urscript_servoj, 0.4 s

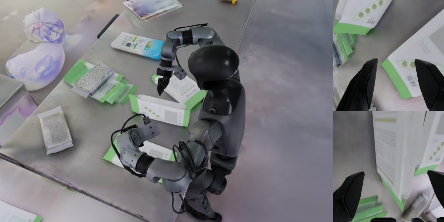R joints -100 -67 77 12 -2 -68 51, 252 -67 152, -7 47 -88, -13 87 47, 81. L joints -76 106 -67 -5 -30 -42 -62, 234 176 161, 17 -59 -79, -67 52 -53, 45. Camera -53 554 950, 25 -53 -81, -91 -42 0
servoj([-1.7501, -1.1696, 1.3449, 0.2051, -0.0384, -1.1799, 0.8952]) # right
rq_move(2) # right
servoj([-1.3186, 1.8524, -1.1724, -0.0868, -0.5223, -0.7392, -1.0868]) # left
rq_move(114) # left

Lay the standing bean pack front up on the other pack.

servoj([-1.7718, -1.1384, 1.3653, 0.1594, -0.0204, -1.1098, 0.9313]) # right
rq_move(1) # right
servoj([-1.2576, 1.8979, -1.2410, 0.0463, -0.6259, -0.8517, -1.0920]) # left
rq_move(113) # left
